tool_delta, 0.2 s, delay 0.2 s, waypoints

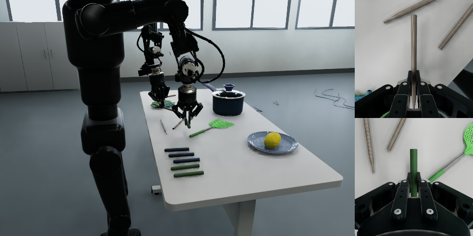R 44 452 1180, 2 97 26, 99 -6 14, 13. L -78 450 1410, 16 99 -5, -68 7 -73, 9. Camera 509, 0 35 94, 100 0 0

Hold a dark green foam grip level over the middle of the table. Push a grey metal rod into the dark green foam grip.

R519504508503501483487 L507523506501500488491
